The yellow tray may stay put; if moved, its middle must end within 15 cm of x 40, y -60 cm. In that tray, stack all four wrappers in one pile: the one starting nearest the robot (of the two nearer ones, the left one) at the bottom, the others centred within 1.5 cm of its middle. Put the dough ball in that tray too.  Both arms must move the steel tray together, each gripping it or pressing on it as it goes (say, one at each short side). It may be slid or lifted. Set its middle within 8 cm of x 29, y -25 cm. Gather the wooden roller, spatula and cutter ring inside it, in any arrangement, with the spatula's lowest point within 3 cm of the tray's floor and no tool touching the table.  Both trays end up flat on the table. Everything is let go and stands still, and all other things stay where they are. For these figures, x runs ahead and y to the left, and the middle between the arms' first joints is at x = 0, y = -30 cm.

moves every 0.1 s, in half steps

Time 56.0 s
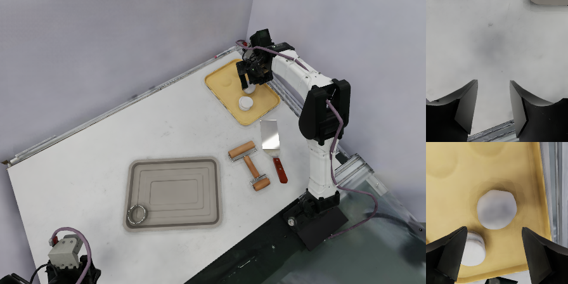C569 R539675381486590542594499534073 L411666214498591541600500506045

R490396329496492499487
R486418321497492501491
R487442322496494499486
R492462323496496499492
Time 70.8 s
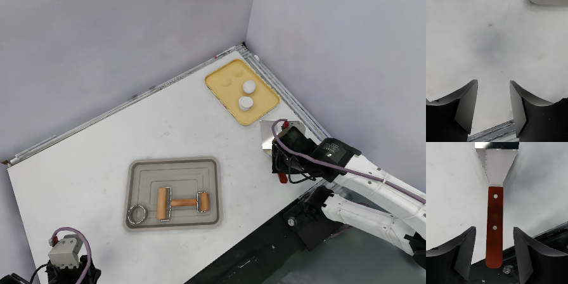C569 R557667292499593536600500502052 L411666214498591541600499506045

R501500496
R501500496
hold
hold
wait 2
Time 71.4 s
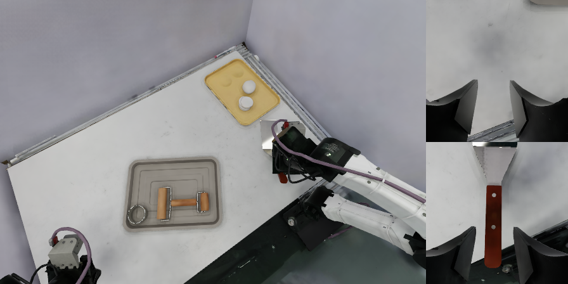C569 R557668291500594535600499502052 L411666214498591541600499506045

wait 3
R498504506
R498510511501502503500
R497528515501504503500
R495548518501504503500
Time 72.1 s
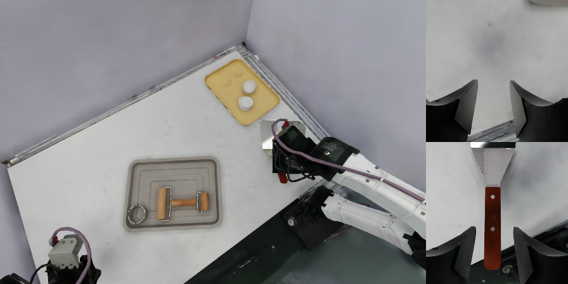C569 R558668292501594535600499500052 L411666214498591541600499506045

R496562514
R492564512
R488544511504498505500
R487530513506498506500
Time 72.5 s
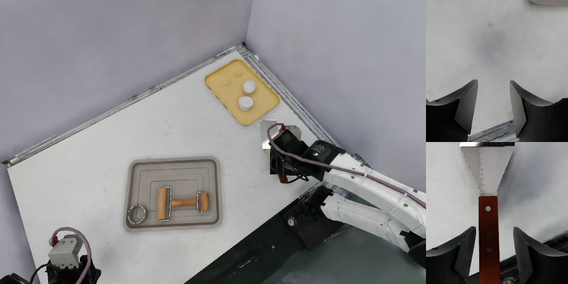C569 R559677292503594533600497498052 L411666214498591541600499506045

R487516513506498506460
R490512508504498505460
R494510506502498504460
R495510504501498503479
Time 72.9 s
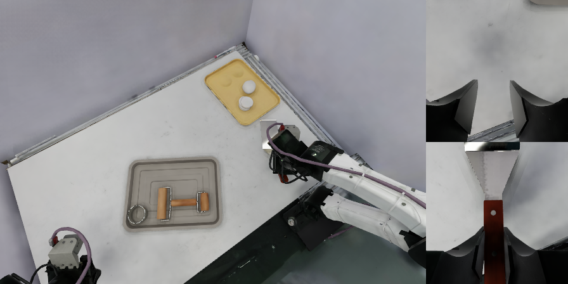C569 R558678293502594535600498498023 L411666214498591541600499506045

R496510502501498503479
R496510502501498503479
R497496501
R499480497
